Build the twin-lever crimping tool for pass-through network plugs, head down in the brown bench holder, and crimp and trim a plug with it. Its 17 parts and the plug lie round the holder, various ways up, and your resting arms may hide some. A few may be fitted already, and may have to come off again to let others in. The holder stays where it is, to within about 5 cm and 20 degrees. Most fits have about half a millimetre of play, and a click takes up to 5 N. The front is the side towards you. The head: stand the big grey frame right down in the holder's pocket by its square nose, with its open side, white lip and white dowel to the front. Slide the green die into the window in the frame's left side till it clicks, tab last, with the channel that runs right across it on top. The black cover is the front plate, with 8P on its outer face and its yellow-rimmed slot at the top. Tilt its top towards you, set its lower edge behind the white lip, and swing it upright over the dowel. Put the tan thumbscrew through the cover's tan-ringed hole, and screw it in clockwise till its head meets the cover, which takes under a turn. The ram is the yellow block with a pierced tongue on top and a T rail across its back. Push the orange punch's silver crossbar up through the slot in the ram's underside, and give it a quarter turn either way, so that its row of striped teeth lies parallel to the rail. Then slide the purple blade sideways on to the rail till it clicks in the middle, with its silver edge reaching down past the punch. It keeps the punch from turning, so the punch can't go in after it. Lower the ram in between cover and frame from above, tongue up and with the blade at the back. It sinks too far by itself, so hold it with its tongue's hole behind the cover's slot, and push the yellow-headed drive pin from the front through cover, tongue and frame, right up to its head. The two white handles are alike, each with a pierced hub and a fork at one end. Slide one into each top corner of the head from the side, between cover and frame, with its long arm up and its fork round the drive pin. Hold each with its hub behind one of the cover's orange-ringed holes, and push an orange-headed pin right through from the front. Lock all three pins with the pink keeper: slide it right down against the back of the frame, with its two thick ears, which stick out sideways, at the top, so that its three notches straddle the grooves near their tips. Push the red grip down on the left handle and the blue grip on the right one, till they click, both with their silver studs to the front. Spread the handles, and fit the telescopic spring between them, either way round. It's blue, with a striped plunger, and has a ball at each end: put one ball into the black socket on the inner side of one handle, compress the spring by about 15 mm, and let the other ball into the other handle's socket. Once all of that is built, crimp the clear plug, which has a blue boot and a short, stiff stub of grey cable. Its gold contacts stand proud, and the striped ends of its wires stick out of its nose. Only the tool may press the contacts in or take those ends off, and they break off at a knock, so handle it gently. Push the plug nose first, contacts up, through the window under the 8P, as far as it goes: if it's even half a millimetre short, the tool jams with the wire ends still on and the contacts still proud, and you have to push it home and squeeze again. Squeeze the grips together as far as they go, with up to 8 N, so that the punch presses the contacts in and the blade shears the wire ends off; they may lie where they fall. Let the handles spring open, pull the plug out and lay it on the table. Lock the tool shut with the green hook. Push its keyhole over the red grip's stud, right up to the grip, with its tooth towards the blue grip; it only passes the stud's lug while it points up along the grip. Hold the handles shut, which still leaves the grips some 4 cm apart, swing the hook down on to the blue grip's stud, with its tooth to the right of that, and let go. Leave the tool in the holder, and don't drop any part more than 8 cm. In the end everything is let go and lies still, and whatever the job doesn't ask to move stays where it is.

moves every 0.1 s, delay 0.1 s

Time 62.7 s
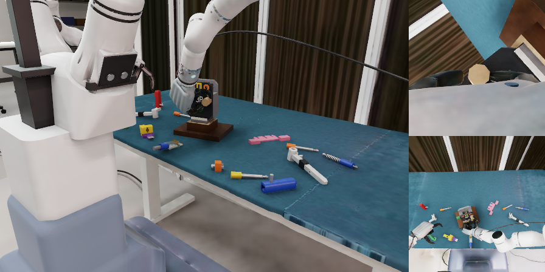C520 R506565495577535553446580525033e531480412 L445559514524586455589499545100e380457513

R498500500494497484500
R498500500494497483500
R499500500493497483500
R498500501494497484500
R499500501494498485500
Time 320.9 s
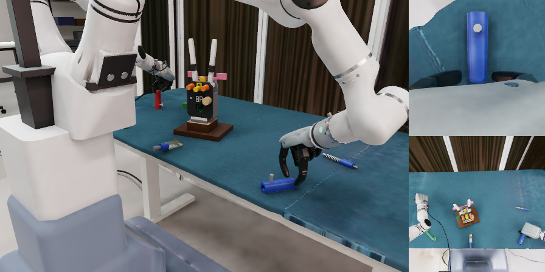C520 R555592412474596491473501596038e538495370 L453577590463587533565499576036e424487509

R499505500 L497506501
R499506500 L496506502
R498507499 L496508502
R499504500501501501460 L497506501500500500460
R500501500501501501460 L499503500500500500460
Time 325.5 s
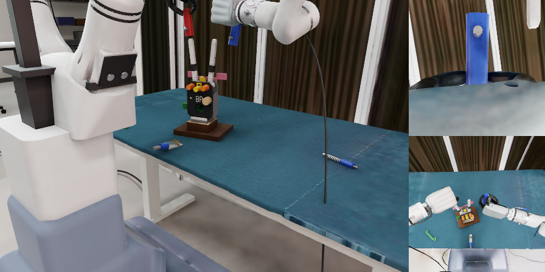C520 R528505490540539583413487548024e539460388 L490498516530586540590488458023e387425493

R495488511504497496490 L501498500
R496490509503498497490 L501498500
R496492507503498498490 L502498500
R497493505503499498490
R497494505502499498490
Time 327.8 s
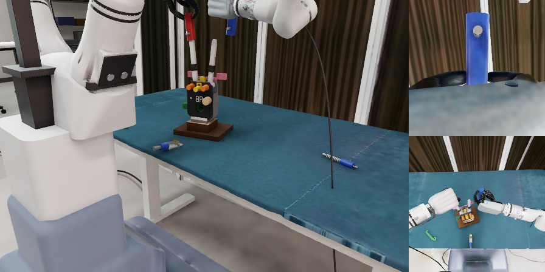C520 R526498496539529587410491543024e538460392 L491502516531586542590488458023e389427496

L498502500
L498501500
L498501500
L499501501
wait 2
L500508501
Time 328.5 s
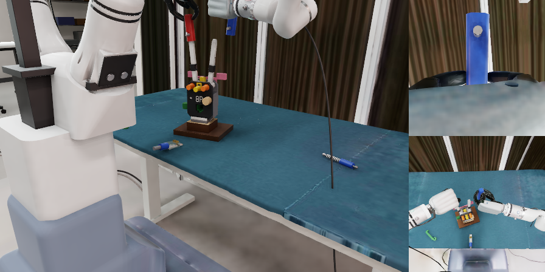C520 R526498496539529587410491543024e538460392 L491503515530586541590488458023e389428496

L501515500
L501519498
L501519497
L499514498
L497519498499499503490
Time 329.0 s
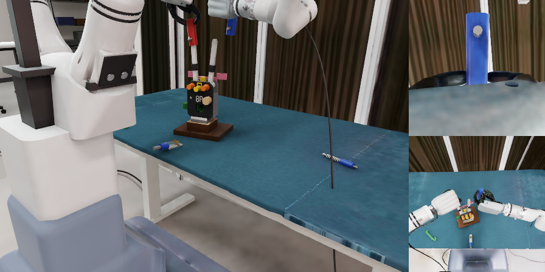C520 R526498496539529587410491543024e538460392 L493506516533584543590486458023e392430499

L496522498499499503490
L494524496497499504490
L493524496497500505490
L497514498
L498513499
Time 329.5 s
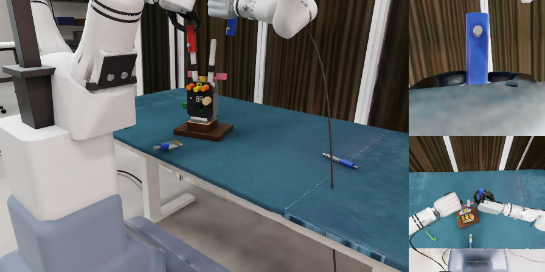C520 R526498496539529587410491543024e538460392 L493512515532585542590487458023e394433501

L498513500
L497512500
L497509500
L497506500
L497505500
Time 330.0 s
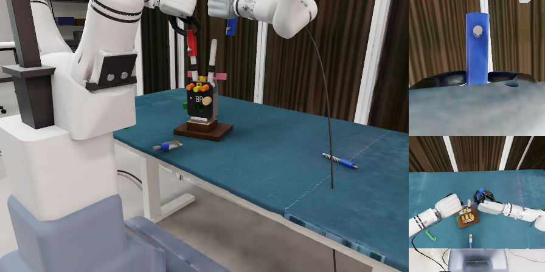C520 R526498496539529587410491543024e538460392 L493514515532585542590487458023e395434503

L497505500
L497505500
L497505500
L498505500
L498505500
L498504500
L498504500
L498504500
L498503500
L498503500
L498503500
L498503500
L498503500
L498503500
L498503500
L498503500
L499503500
L499503500
L499503500
L499502500
L499502500
L499502500
L499502500
L499502500
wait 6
L499503500
L500506500
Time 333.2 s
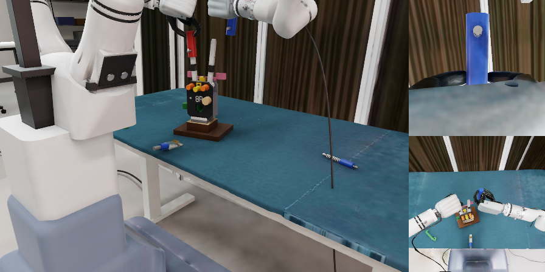C520 R526498496539529587410491543024e538460392 L492515515531585542590488458023e395434503

L500507500
L499507500
L499504501
L500502501
L499502501
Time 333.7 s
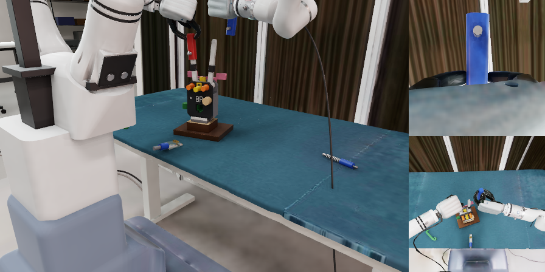C520 R526498496539529587410491543024e538460392 L493517515531585542590488458023e396436504

L499502501
L499502501
L499502501
L499502500
L499502500
L499502500
L499502500
L499502500
L499502500
L499502500
L499504500
L500505500
L499505500
L498505500
L498505500
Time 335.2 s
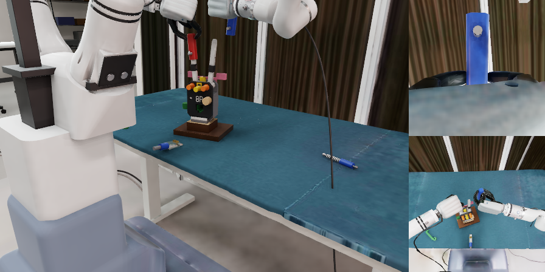C520 R526498496539529587410491543024e538460392 L493517515532585542590487458023e397436504

L498505500
L498505500
L498505500
L498505500
L498505500
L498505500
L498505500
L498505500
L498505500
L498505500
L498502501
L498500501
L498500501
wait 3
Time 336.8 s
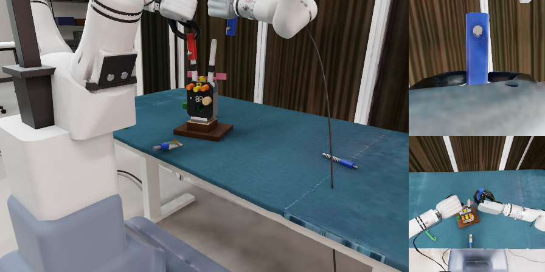C520 R526498496539529587410491543024e538460392 L493517515531585542590488458023e396436504

L500500500500500500522
L500500500500500500522
L499500501500500500517
L504493500501500498505
L505493500
L504495499
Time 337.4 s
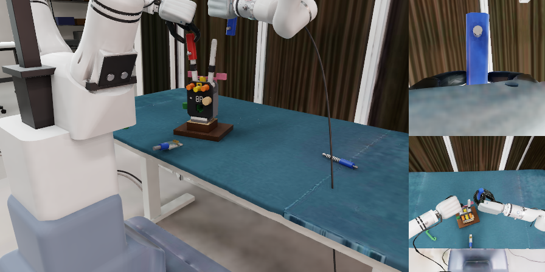C520 R526498496539529587410491543024e538460392 L491519515529586542591490459033e396435504

L502496499
L497485493
L492473487
L494478490
L491487498
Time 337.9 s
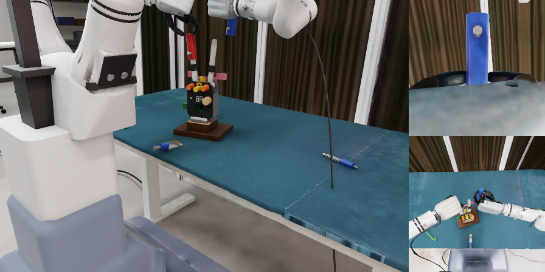C520 R526498496539529587410491543024e538460392 L490512512530586542590488459033e393432500

L487491500
R495500504 L478496511
R489501508 L472504520
R487501509 L471508524
R488501509 L473507523
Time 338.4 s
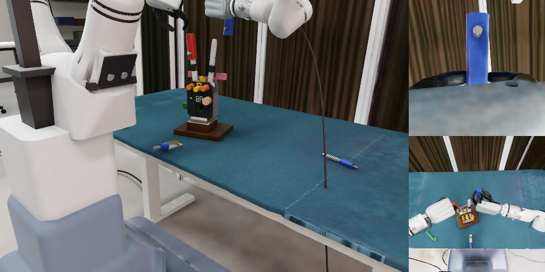C520 R523498498539529588410491543024e538460393 L481510515530586541590488458033e386429497

R489501509 L471507524
R488501509 L469508525
R492501506 L479505518
R492501506 L479505517
R490501508 L474506520
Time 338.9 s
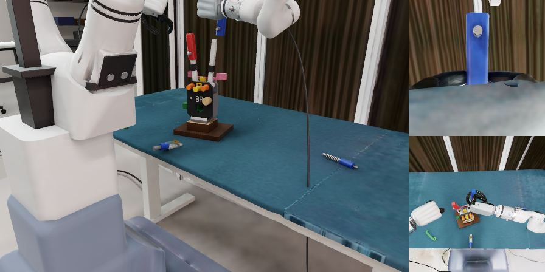C520 R518498502539529588410491543024e537461396 L469513524530586542590488458033e382431498

R488501509 L470510524
R492501506 L479507516
R496501503 L483505513
L484505512
L484506513
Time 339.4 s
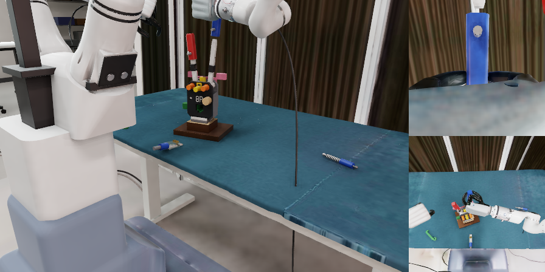C520 R515499504539529588410491543024e537461398 L458516532531585542590488458033e380433500

L488505510
L490503508
L491503506
L492503506
L493503506
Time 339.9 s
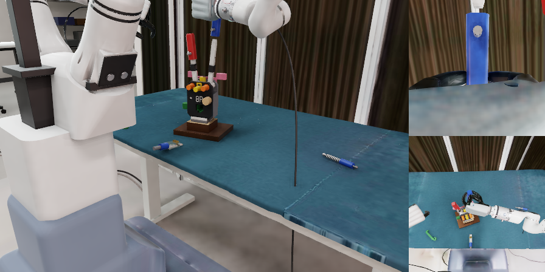C520 R515499505539529587410491543024e537461398 L453517536530585542590489458033e379435502

L493503506
L493503505
L495503504
L497502502
L499501501
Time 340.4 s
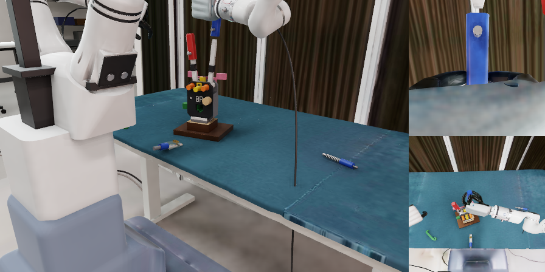C520 R515499505539529587410491543024e537462398 L451518538530585542590489458033e379436502

hold
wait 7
R500503500
R500506500501499499490
R501505500
R501506499
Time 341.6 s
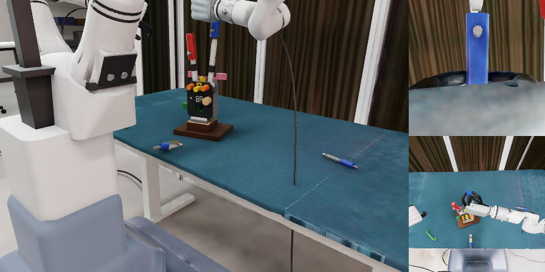C520 R514500505538528588410491542024e537463399 L450518538530585542590489459033e379436502

R501506499
R501508500
R501508500
R501505499
R502502499
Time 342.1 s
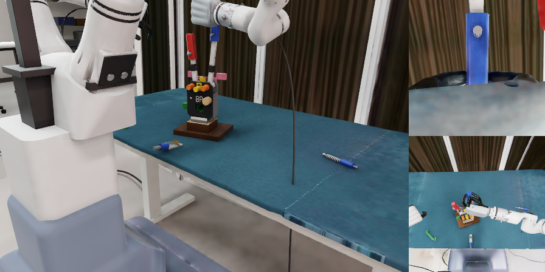C520 R514503505538528588410491542024e537465400 L450518538530586542590489459033e379436502

R502501499
hold
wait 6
R499507500
R499513501
R498517501
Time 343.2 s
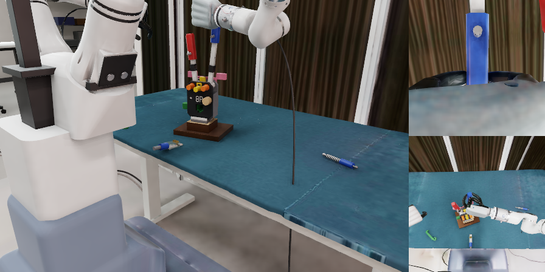C520 R514505505538528588410491542024e537467400 L450518538530586542590489459033e379436502

R498516501
R498516500
R498515500
R498514500
R499513500
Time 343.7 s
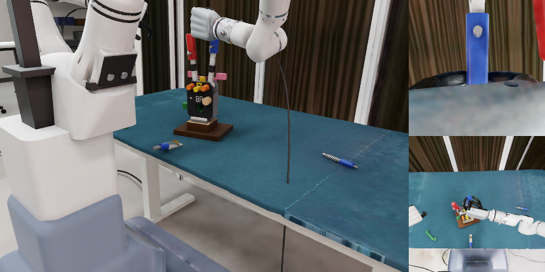C520 R513512505538528588410491542024e537473402 L450518538530586542590489459033e379436502

R499510500
R499509500
R499509500
R499510500
R499509500
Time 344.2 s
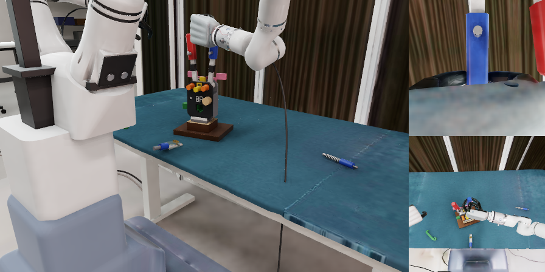C520 R513516505538528588410491542024e537477403 L450518538530586542590489459033e379436502

R500508500
R500505500
R500504500
R500504500
R500504500
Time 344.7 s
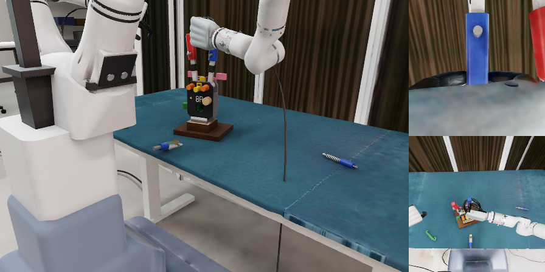C520 R513518506538527588410490542024e536480403 L450518538530586542590489459034e379436502

R500504500
R500504500
R500504500
R500503500
R500503500
R500503500
R500503500
R499503500
R500503500
R504502498501500503490
R508500496502500507490
R511501494503500509490
R512502494505500509490
R512503493505500509490
R511503494504500508490
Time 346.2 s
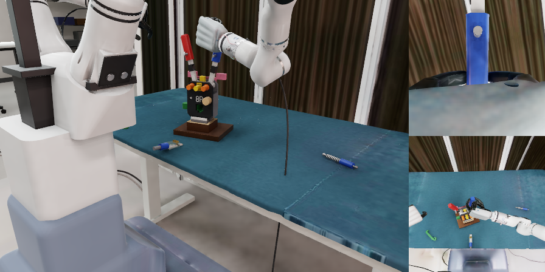C520 R518519504534528590412477541024e536487402 L450518538530586542590489459034e379436502

R507502496503500506490
R505502497503500505490
R506502497503500505490
R506502496503500505490
R505502496503500504490
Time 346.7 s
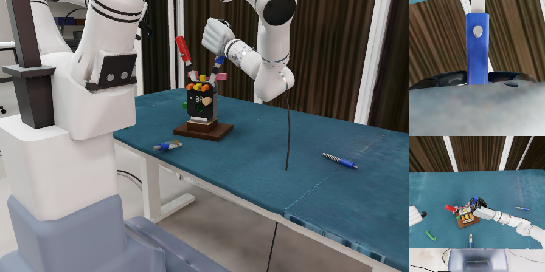C520 R522520502531527591415465540024e534495402 L450518538530586542590489459034e379436502

R506502497503500505490
R504501498502500503490
hold
hold
hold
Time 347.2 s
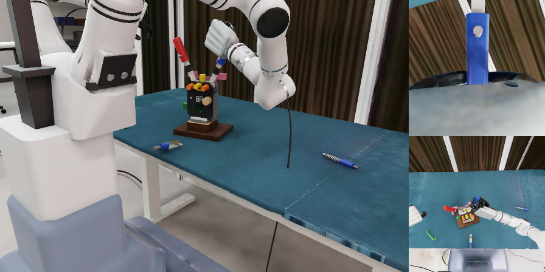C520 R523521501530526592417460539024e532500402 L450518538530586542590489459034e379436502

hold
R500499499500500500521
R500499499500500500521
R500500500500500500517
R501497500501500500506
R501497500
R500498500
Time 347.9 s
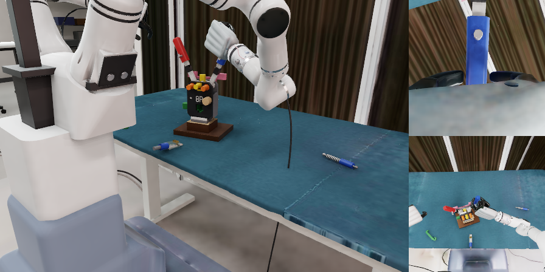C520 R523522501530526592417460539033e532499401 L450518538530586542590489459034e379436502

hold
R496495486
R491491473
R495495478
R500500485499502501500
R501502485499503501500
